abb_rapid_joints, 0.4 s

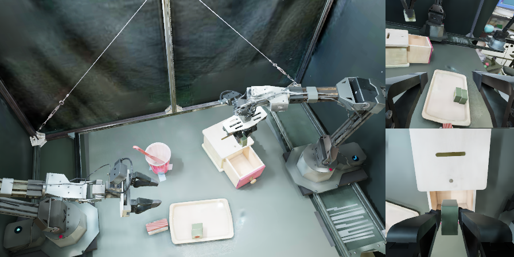R joints -20 -11 17 -1 82 59, 98 -180 203, 3 0 -100, 23 -97 0, 20. L joints -3 -39 70 12 -18 -23, -32 147 212, -13 -96 -24, -97 8 21, 61. Camera -442 141 1094, 57 -15 -81, -25 -97 0
T_ROB_R: MoveAbsJ [-19.7,-10.6,17.3,-1.5,81.7,58.8], vmax, fine, tool0;
T_ROB_R: g_MoveTo 20.0;
T_ROB_L: MoveAbsJ [-3.3,-39.0,70.3,12.3,-18.2,-23.0], vmax, fine, tool0;
T_ROB_L: g_MoveTo 60.8;

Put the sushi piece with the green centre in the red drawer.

T_ROB_R: MoveAbsJ [-15.8,-13.1,28.4,-0.2,74.2,61.1], vmax, fine, tool0;
T_ROB_R: g_MoveTo 0.0;
